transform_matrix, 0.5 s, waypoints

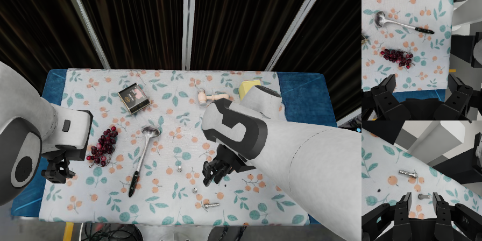R 313 -104 106, -53 31 -79, -28 82 50, 36. L 325 251 308, -3 1 -100, -100 0 3, 85. Camera 192 -3 869, 38 1 -92, 4 -100 1
right matrix: -0.800 -0.280 -0.530 0.313 -0.489 0.817 0.306 -0.104 0.347 0.505 -0.790 0.106; gripper: 0.036
left matrix: 0.000 -1.000 -0.026 0.325 -1.000 0.000 0.011 0.251 -0.011 0.026 -1.000 0.308; gripper: 0.085

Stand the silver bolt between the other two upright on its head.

right matrix: -0.580 -0.704 -0.411 0.294 -0.809 0.437 0.393 -0.126 -0.097 0.560 -0.822 0.107
